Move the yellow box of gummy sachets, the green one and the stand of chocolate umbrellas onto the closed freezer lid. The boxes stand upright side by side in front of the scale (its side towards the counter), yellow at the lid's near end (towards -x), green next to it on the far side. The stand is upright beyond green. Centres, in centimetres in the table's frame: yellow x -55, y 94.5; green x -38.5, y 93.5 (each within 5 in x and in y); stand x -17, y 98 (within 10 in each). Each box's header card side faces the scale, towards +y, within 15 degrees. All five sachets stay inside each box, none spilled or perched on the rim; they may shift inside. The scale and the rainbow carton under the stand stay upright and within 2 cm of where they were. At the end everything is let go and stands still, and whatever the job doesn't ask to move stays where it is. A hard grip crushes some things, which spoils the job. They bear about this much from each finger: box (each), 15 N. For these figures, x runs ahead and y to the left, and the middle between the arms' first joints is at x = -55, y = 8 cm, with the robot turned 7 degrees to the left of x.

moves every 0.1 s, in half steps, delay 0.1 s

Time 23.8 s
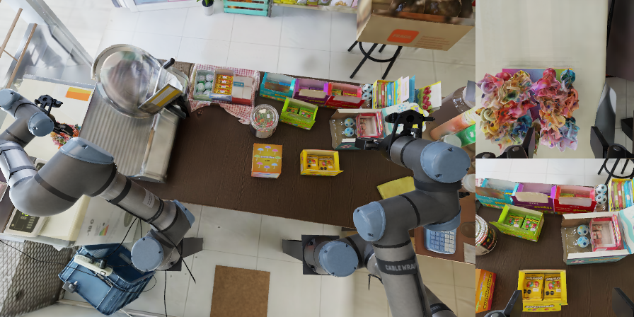C574 R602695319501588547600501495087 L299775359500600499598500481059

L497496501
hold
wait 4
L505480491501502498500
L516424470505510496500
L539344435508520493500
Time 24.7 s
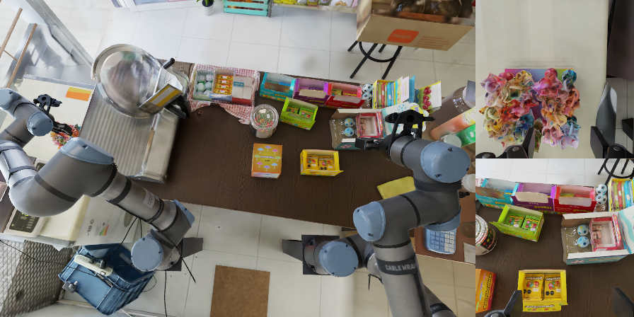C574 R602695319501588547600501495087 L298773358500600500598500481059

L572262394512530490500
L567292404509526491500
L601250375514534491500
L583316404511526492500
L622282377515532492500
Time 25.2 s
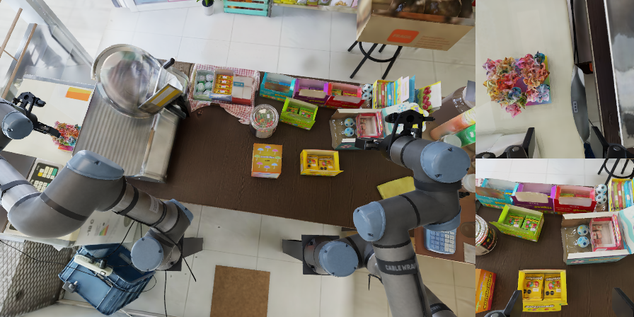C574 R602695319501588547600501495087 L308740344504600505594498467059

L600336406512526495500
L637310383514530494500
L662304373516534495500
L639346397514528496500
L643358402514526496500
